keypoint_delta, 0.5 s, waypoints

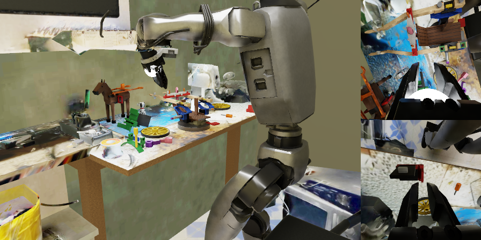R 276 237 1102, -3 100 -3, -52 -4 -85, 14. L -57 164 934, 35 91 22, 48 3 -87, 26. Camera 302, 0 29 96, 100 0 0

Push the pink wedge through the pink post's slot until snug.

R500500500502500504497500496 L558559396397521447438519468
